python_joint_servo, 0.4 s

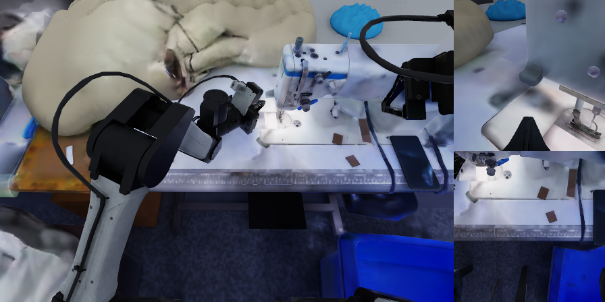R joints -12 78 99 -85 -7 -12, 275 -270 317, 45 2 -89, 2 -100 -1, 98. L joints -25 143 75 57 25 4, 514 -91 46, 63 -76 -16, -77 -64 0, 0. Camera 48 2 571, 51 1 -86, 1 -100 0
right.servo_j([-0.213, 1.355, 1.722, -1.483, -0.117, -0.209])
right.gripper.move(0.098)
left.servo_j([-0.436, 2.496, 1.314, 1.003, 0.433, 0.076])
left.gripper.move(0.000)

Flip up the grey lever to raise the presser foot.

left.servo_j([-0.468, 2.533, 1.399, 0.964, 0.396, 0.062])
